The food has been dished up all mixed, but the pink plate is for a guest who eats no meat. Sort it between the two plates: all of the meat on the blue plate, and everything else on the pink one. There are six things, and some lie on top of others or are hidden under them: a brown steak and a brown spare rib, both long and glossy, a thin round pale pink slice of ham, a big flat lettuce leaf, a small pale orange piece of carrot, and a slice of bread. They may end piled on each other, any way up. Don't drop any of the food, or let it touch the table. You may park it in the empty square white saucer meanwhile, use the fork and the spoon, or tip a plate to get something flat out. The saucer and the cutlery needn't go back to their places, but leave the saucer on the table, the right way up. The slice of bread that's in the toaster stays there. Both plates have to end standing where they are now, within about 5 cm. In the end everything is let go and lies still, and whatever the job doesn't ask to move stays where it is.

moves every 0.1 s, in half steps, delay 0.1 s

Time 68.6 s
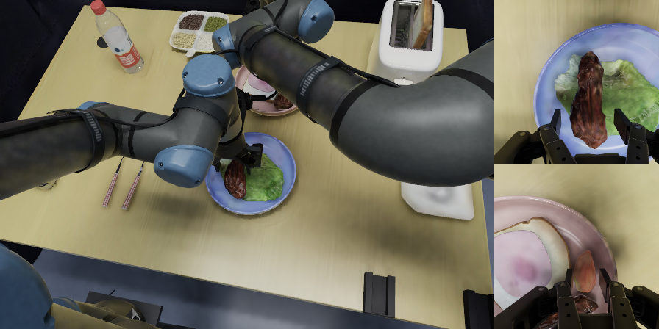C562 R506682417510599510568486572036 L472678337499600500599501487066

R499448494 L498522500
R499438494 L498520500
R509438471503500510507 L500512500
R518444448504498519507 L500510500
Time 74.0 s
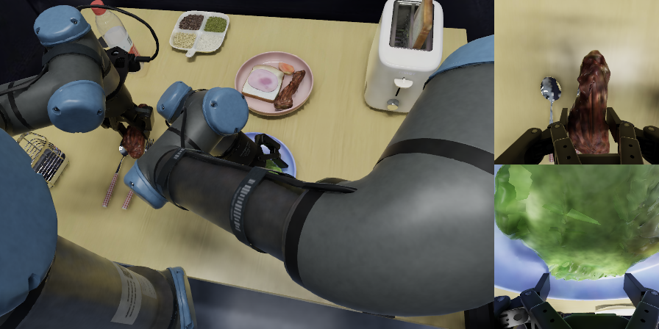C562 R499685329560576475538500592088 L416667357499600500599501488049

hold
R500500502500502500485
R498500502500502500485
R498500502500500500486
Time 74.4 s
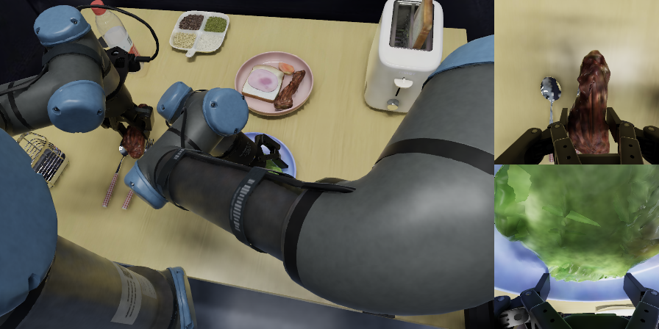C562 R499685329560576475539500592081 L416667357499600500599501488049

hold
R500498500
R500496500
R500486500
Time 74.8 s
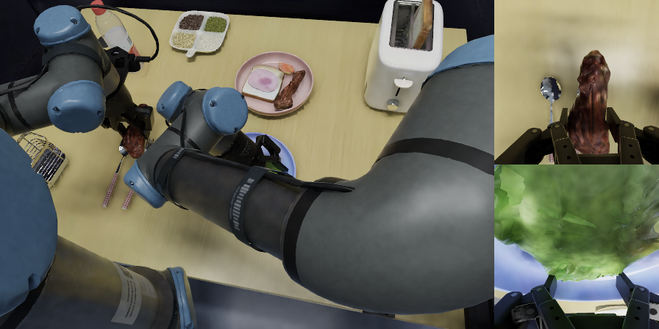C562 R498685329560576475539500592073 L416667357499600500599501488049

R500478500
R498462500
R498452502
R498454502
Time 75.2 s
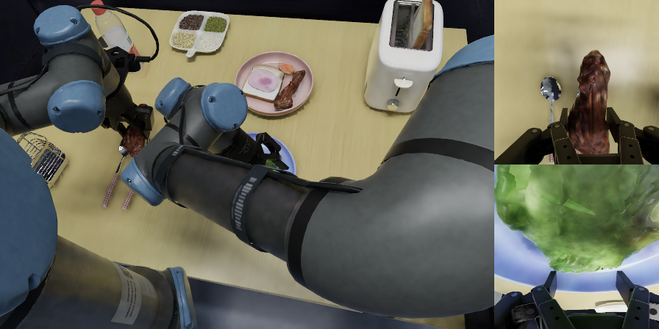C562 R499681329561575475539500592073 L416667357499600500599501488049

R498462502
R500480502
R498488502
hold
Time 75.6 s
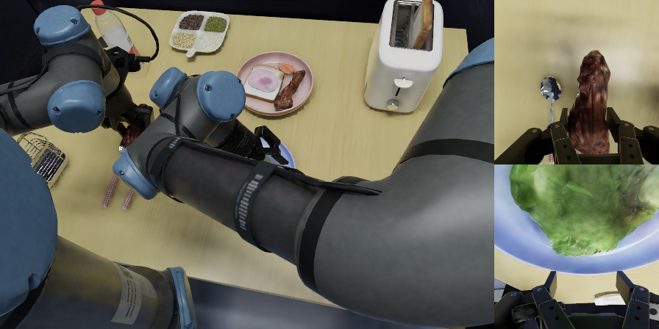C562 R498676329561575475539500592073 L416667357499600500599501488049

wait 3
R500498502501508506500
R497500506503514510500
R495504511509532525492
R492508515514544534492
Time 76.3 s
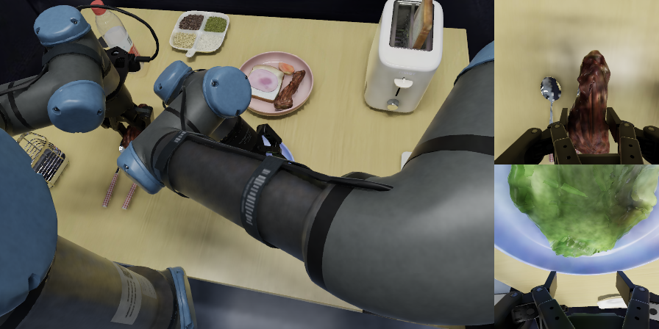C562 R498676330555579472544501590073 L416667357499600500599501488049

R492508519517556544485
R492508521517556546493
R491506523517558546487
R491506523519558546493
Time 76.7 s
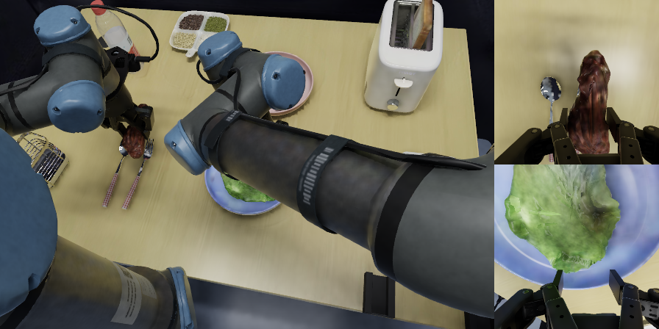C562 R496677333523592468570508571058 L416667357499600500599501488049

R489506523517558546484
R491506523517558546490
R492514519512546536491
R496520514511534527500
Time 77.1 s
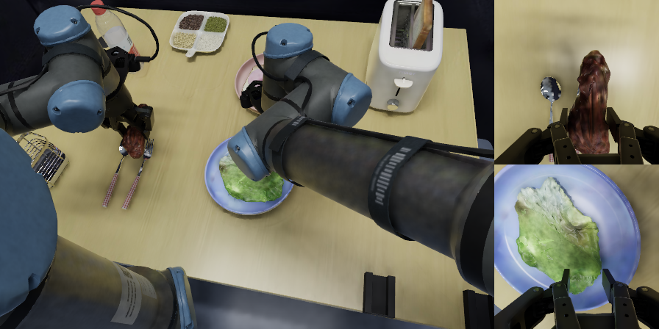C562 R494678337485596477586524544042 L416667357499600500599501488049

R497524506506516515500
R502524500503510506500
R500514500
R502510498
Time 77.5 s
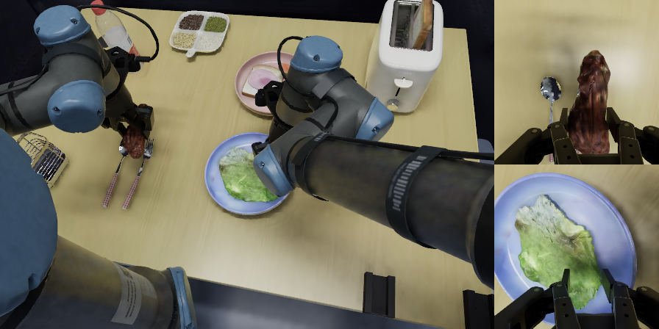C562 R494682339474595484588531535042 L416667357499600500599501488049

R500504498
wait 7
R500502498
R498504496
R496506496
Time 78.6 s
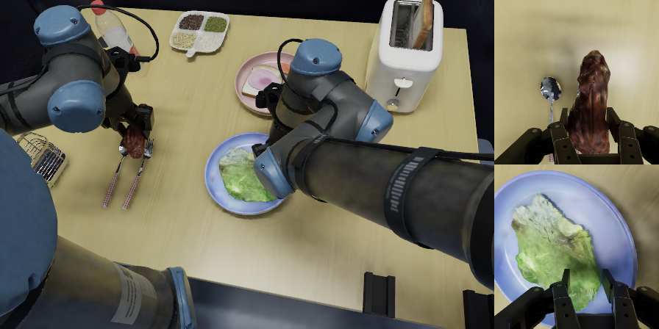C562 R494683338474595484589530535042 L416667357499600500599501488049

R496506498
R496504498500500502500
R496502498
R494500497497500506500
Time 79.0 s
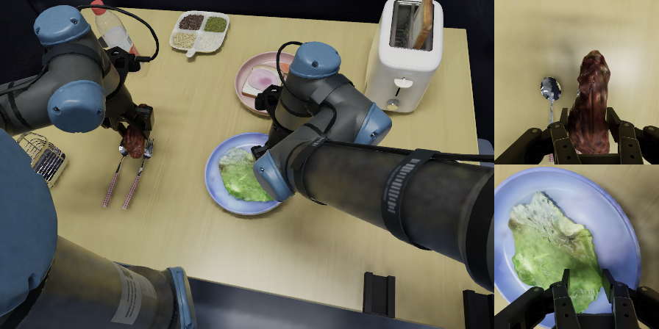C562 R493684338473595484589531535042 L416667357499600500599501488049

R492498497495500507500
R492494497494500513500
R492492499494500517500
R494488499491502523500
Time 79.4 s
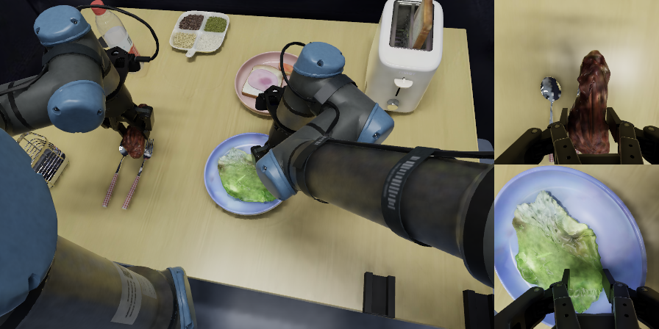C562 R492683337468593481587537534042 L416667357499600500599501488049

R494486499489504527500
R496480500486506533500
R498478500486508537500
R498474500483508540500
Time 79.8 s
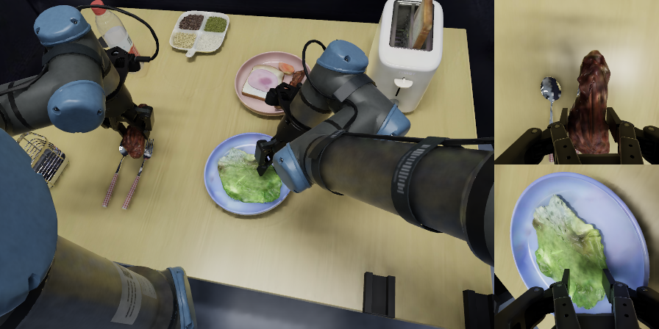C562 R491680337452584476579554529042 L416667357499600500599501488049

R498474500485510541500
R500472502486512539500
R500472502488512539500
R500472504488514539500
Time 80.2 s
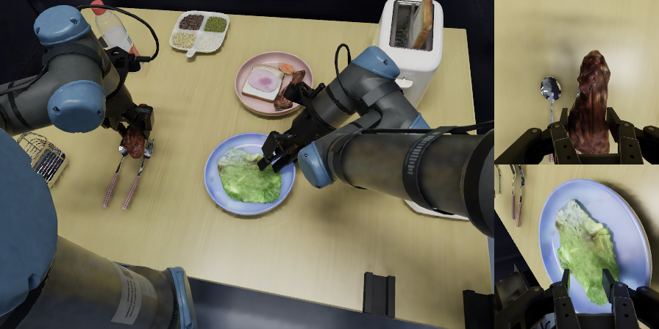C562 R490675337431567473565574518042 L416667357499600500599501488049

R500472502488514539500
R502474502490516533500
R502474500491514529500
R500480500494510519500
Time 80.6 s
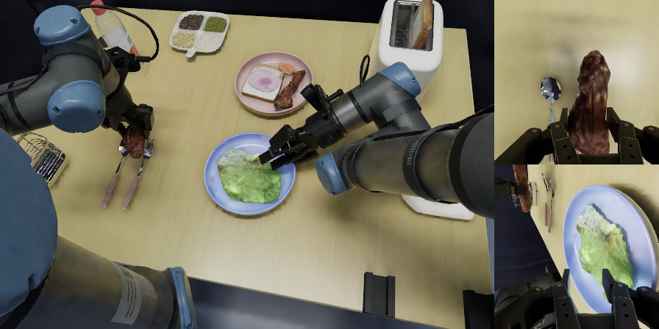C562 R490671337416548476547588507042 L416667357499600500599501488049

R498484500496506516500
R498492500499502508500
hold
hold
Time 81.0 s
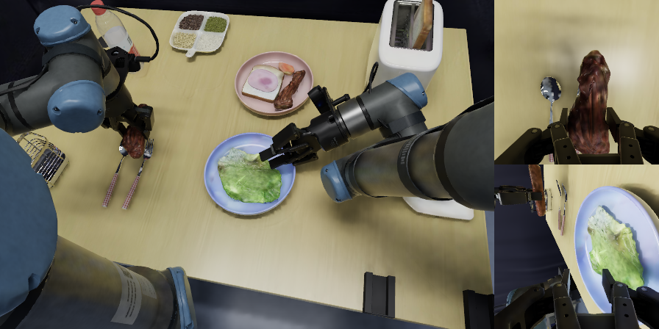C562 R490668337411540478540592504042 L416667357499600500599501488049

hold
hold
R498504500504498486500 L517500492
R496510500507494475500 L534500486
R498520498513488453500 L557500476
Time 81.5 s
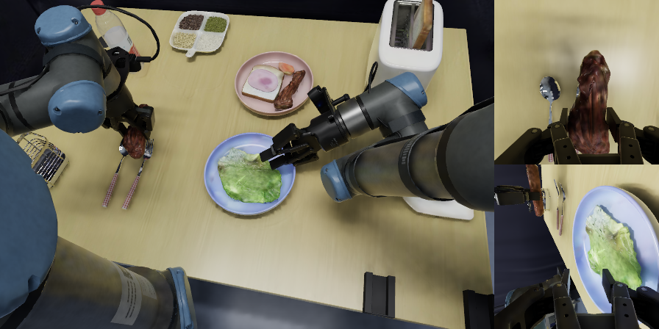C562 R490669337413543478544590504042 L418667357499600500599501488049

R504526500514482443500 L567498473
R508530501520480434500 L576498468
R510532503522478434500 L578500467
R510534501523482438500 L570500470
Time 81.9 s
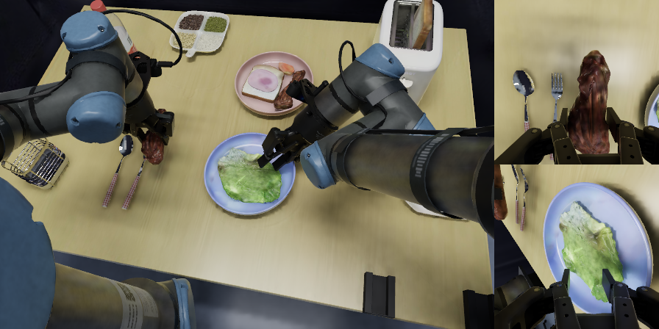C562 R491674337436573475571568518042 L430667352499600500599501488049

R510532503523484442500 L561500473
R508530501519488454500 L542498483
R506526503514490463500 L530500485
R502522500508496481500 L513500493
